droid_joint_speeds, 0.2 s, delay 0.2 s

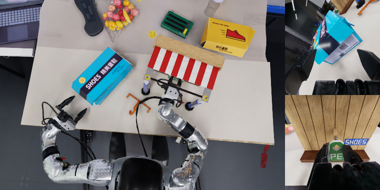R joints -51 -32 46 -10 61 17 -72, 415 -90 117, 97 -19 -14, -19 -98 1, 26. L joints 17 64 9 37 -35 -70 -48, 230 320 75, 84 -52 -18, -46 -49 -74, 83. Camera 154 24 919, 19 3 -98, 17 -99 1

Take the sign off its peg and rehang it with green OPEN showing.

[-0.06, 0.03, -0.02, 0.18, -0.01, -0.03, 0.13, 0.79, -0.04, 0.04, -0.01, -0.13, 0.11, 0.16, 0.13, 0.00]
